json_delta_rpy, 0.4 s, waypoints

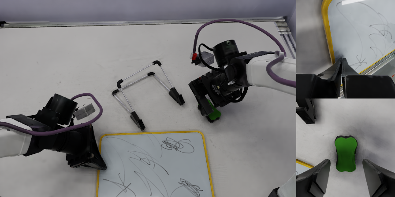R 327 -203 39, 35 21 -91, 51 -86 0, 58. L 166 117 19, 13 -56 -82, 1 -82 57, 0. Camera -115 -2 715, 58 -1 -82, -3 -100 -1

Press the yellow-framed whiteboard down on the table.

{"right": {"position": {"x": 3.4, "y": 3.2, "z": -12.8}, "rotation": {"roll": 0.0, "pitch": -0.2, "yaw": 0.5}, "grip": 0.71}, "left": {"position": {"x": 0.5, "y": 0.6, "z": -8.8}, "rotation": {"roll": 0.2, "pitch": -0.1, "yaw": -0.2}}}
